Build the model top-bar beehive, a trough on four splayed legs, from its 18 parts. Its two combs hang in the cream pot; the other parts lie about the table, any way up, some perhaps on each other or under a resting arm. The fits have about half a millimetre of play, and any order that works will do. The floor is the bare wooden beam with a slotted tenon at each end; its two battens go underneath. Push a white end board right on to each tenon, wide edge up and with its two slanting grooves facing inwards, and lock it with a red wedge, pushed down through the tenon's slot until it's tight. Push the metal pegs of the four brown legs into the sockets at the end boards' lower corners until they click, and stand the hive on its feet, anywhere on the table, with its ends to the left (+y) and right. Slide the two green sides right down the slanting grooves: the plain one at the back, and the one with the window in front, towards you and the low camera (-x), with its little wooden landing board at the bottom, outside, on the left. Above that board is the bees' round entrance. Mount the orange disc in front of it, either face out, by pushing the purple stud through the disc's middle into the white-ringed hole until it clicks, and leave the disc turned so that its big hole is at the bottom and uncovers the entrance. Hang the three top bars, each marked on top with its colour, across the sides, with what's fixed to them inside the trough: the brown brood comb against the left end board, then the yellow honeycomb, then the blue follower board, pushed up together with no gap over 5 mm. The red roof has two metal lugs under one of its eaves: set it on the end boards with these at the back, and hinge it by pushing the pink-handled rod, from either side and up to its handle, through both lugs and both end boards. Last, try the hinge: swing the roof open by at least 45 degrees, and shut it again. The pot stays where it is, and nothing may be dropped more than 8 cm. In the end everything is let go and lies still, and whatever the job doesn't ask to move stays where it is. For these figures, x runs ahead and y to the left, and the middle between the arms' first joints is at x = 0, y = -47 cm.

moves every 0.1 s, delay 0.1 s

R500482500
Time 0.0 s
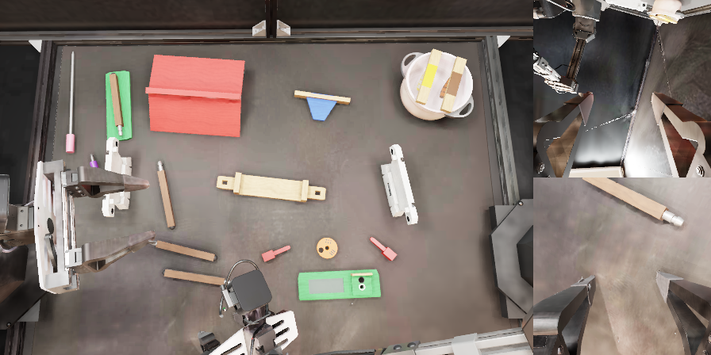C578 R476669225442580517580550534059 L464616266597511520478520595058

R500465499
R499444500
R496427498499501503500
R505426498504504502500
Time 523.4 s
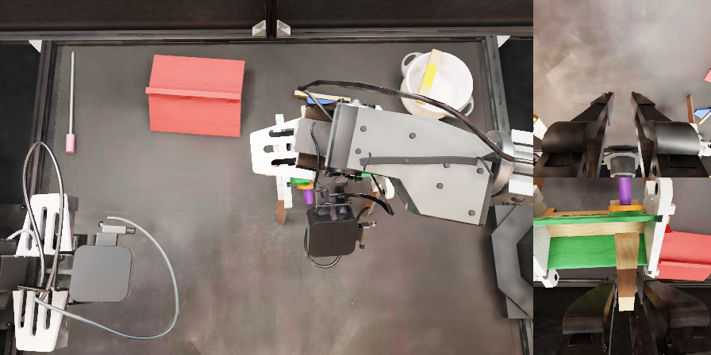C578 R513624289499596527400501493016 L450625249530595501498500600015

R497508496
R497507497
R498509497
R498509497
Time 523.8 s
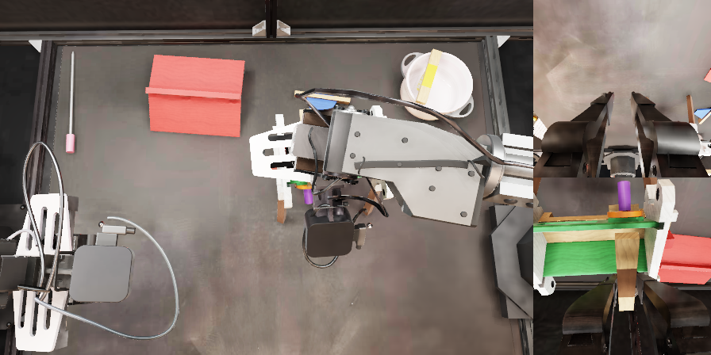C578 R513626289499596527400501492016 L450625249530595501498500600015

R498510497
R498506497
R499504497
R498501497
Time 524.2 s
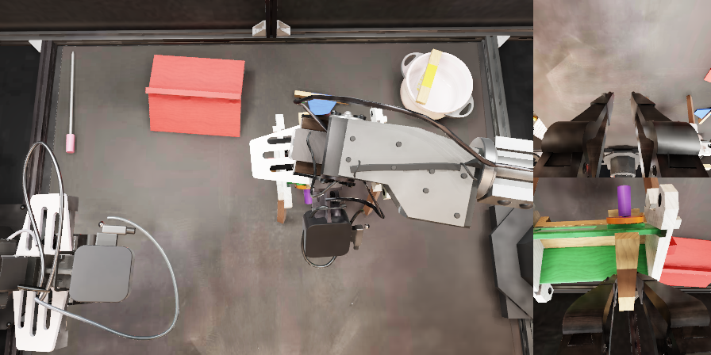C578 R513629289499596527400501492016 L450625249530595501498500600015

R498501497
R498500497
R498500496
R498501496
R498500498
hold
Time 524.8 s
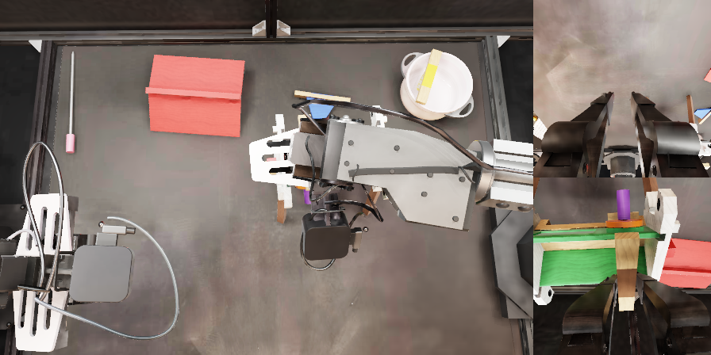C578 R513629288499596527400501492016 L450625249530595501498500600015

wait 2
R500502500
R500505500
R500505500
R500507499
R501508499
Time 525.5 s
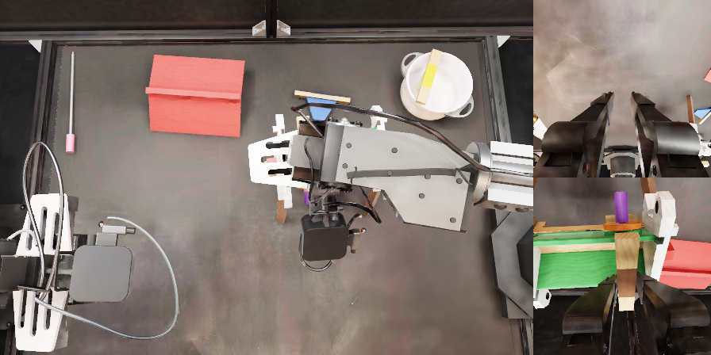C578 R512630288498596527400500493016 L450625249530595501498500600015

R501507499
R501506499
R501507500
R501506499
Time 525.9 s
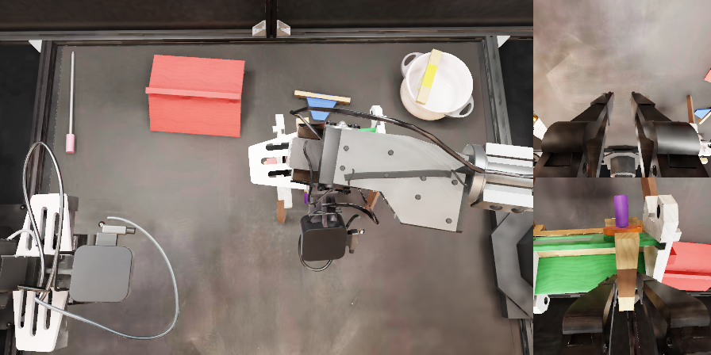C578 R512632288498596527400500493016 L450625249530595501498500600015

R501505499
R501504499
R501503499
R501502499
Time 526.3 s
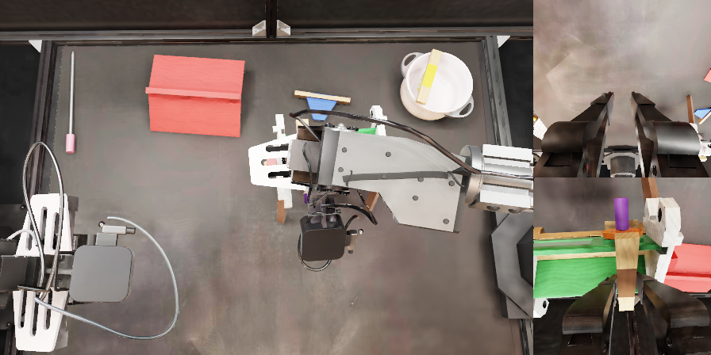C578 R512633288498596527400500493016 L450625249530595501498500600015

hold
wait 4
R501500500500500500514
R500500500500500501509
R500500500500500501507
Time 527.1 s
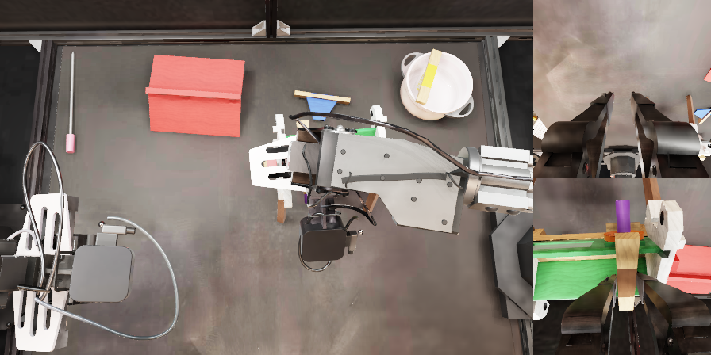C578 R513634287499596527400501493021 L450625249530595501498500600015

hold
R500498500
R500498500
R500497501
R500497500
hold
R500498500
hold
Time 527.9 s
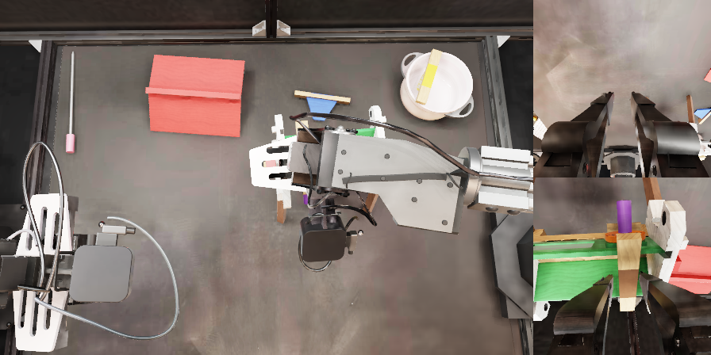C578 R513634287498596527400500493024 L450625249530595501498500600015

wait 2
R507486505499501500500
R513472509498502500500
R522470517497505500500
R527473523496507501500
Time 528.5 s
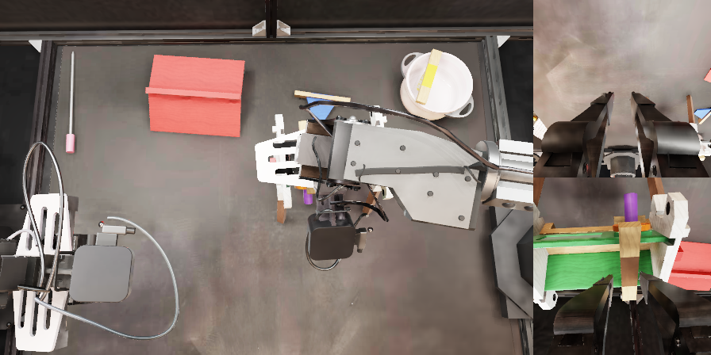C578 R516627289499597525400500494024 L450625249530595501498500600015

R530478526496507501500
R520486517497505501500
R522493517497505500500
R526496518496505499500
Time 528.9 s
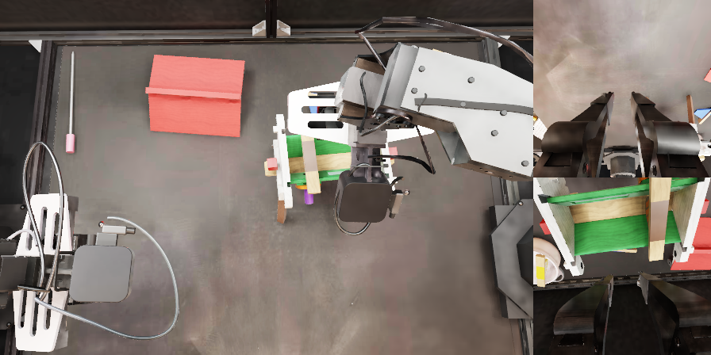C578 R524621296499598522400498501024 L450625249530595501498500600015

R533494524495507499500
R524496518496505499500
R524502517496505500513
R527504518495506500513
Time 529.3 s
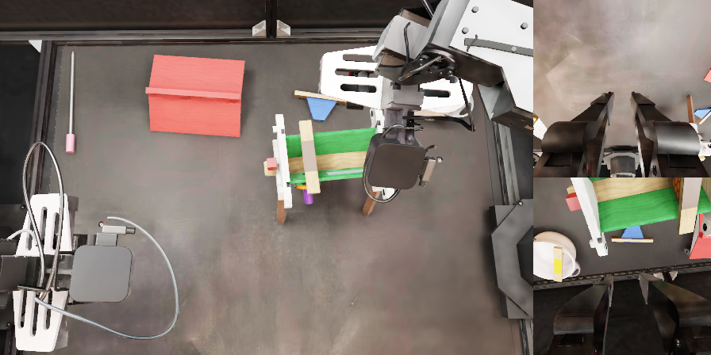C578 R533619303500598518400498508029 L450625249530595501498500600015

R534505524495507500508
R536511526495508499500
R534516524495508500500
R532519523495507500500
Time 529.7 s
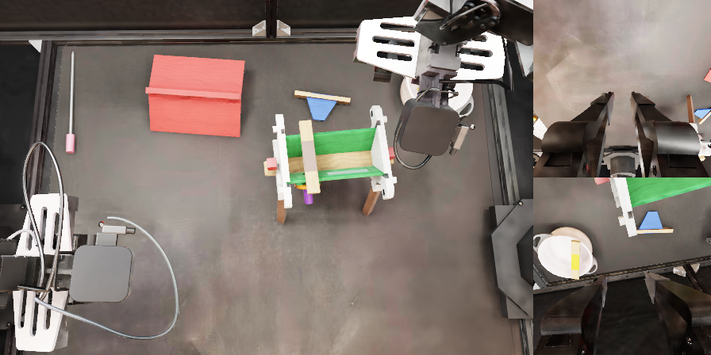C578 R545620311501599513401498517036 L450625249530595501498500600015

R530524522495507500500
R528528520495507500500
R528530520495506500500
R518521512496504500500
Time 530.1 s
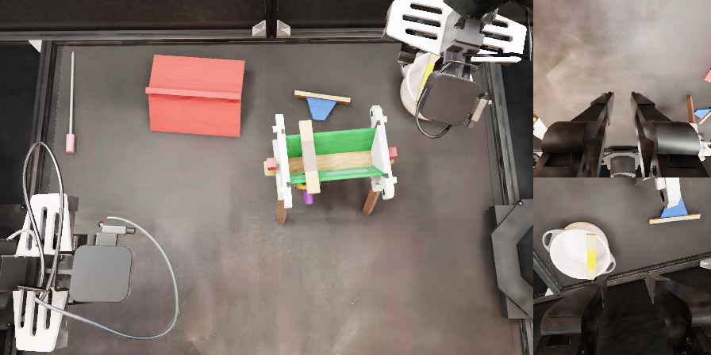C578 R555628319500600509403498524036 L450625249530595501498500600015

R517524512496504500500
R518531513496504500500
R522536516495505499500
R518527512496504499500
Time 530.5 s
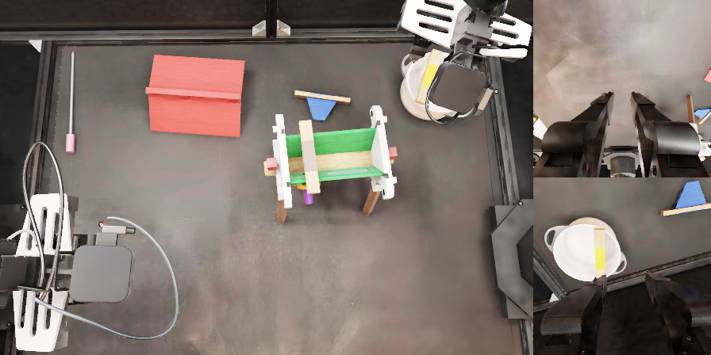C578 R560634323500600507404498528036 L450625249530595501498500600015

R514526508496503499500
R512525507496502499500
R514525508496503499500
R513523508496503499500
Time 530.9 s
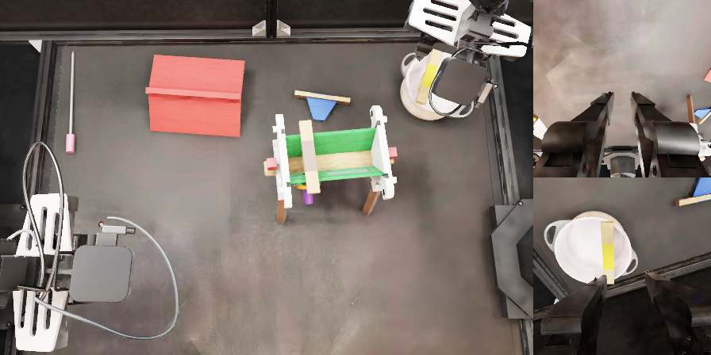C578 R565641327499600505405498532036 L450625249530595501498500600015

R509517504496502499500
R507516503496501499500
R507515503497501499500
R507515503497502499500
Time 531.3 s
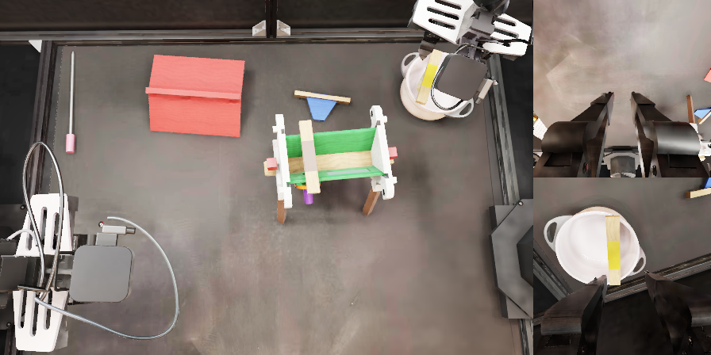C578 R567644329499600503406498534036 L450625249530595501498500600015

R507514503497502499500
R507515502497501499500
R507515502497501499500
R506513501497501499500
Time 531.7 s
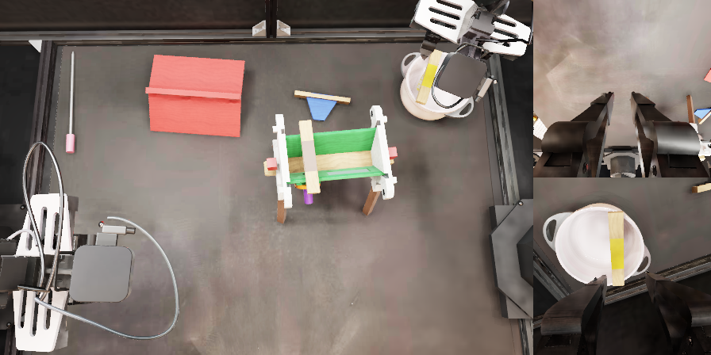C578 R569647330499600503406498535036 L450625249530595501498500600015

R504510500497501499500
R503509499
R503508499
R503508499
R503508499
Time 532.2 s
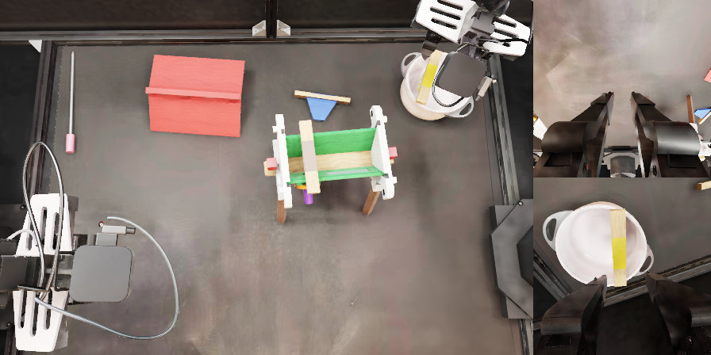C578 R569648330500600502407499536036 L450625249530595501498500600015

R502506499
R501503499
R501502500
hold
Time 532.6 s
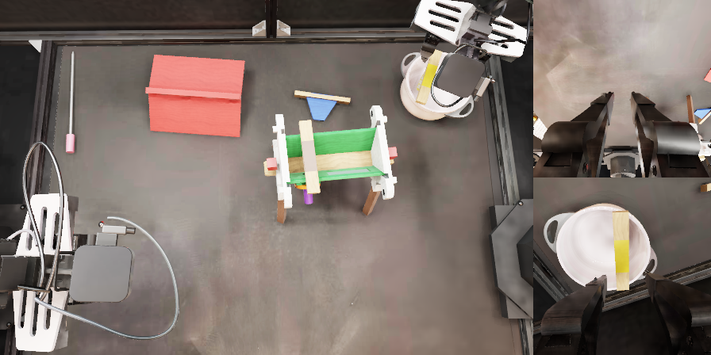C578 R570649330500600500407500536036 L450625249530595501498500600015

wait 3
R500506499
R500513499
R499517499
R501517500
